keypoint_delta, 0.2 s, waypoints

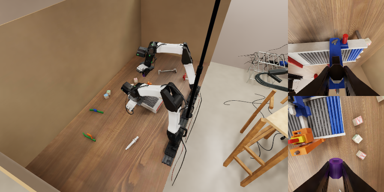R 2 847 1063, -24 97 -9, -77 -13 62, 21. L -50 903 839, 5 82 57, -84 -27 47, 22. Camera 1046, 0 72 70, 100 0 0

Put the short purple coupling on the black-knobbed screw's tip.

R510490459470495516502498488 L497499501521508488484496508
